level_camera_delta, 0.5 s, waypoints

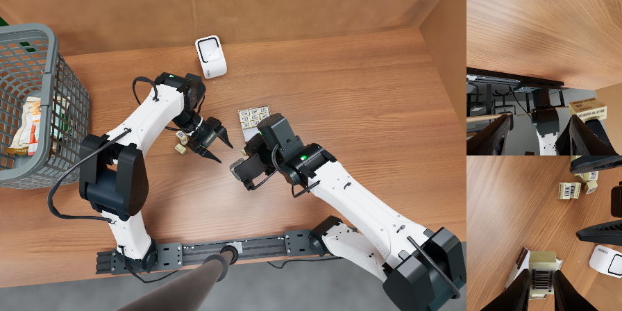R 37 679 243, -46 80 39, -54 -60 59, 19. L -35 677 234, 63 67 -40, 64 -15 75, 47. Camera 824, -1 95 32, 100 1 0

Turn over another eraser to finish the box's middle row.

R555559620456551473494 L434535527562552509499
